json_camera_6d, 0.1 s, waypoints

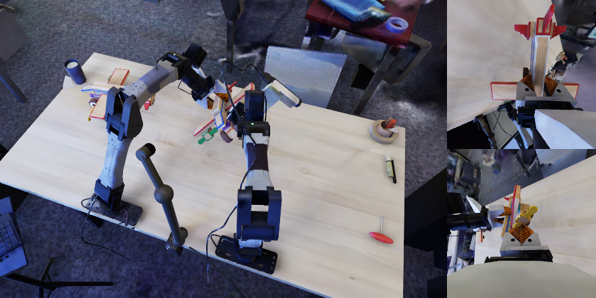R 52 -123 1041, -17 -31 94, 79 52 32, 0. L -9 -174 1132, 65 44 62, 74 -55 -38, 31. Camera 1037, 0 -53 -85
{"right": {"position": [0.052, -0.123, 1.041], "rotation": [0.583, -0.797, -0.157, 0.795, 0.518, 0.316], "gripper": 0.000}, "left": {"position": [-0.009, -0.174, 1.132], "rotation": [-0.170, -0.710, 0.683, 0.743, -0.548, -0.385], "gripper": 0.031}}

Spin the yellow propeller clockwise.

{"right": {"position": [0.042, -0.161, 1.018], "rotation": [0.596, -0.785, -0.169, 0.787, 0.530, 0.316], "gripper": 0.000}, "left": {"position": [-0.009, -0.174, 1.132], "rotation": [-0.176, -0.709, 0.682, 0.747, -0.548, -0.377], "gripper": 0.000}}
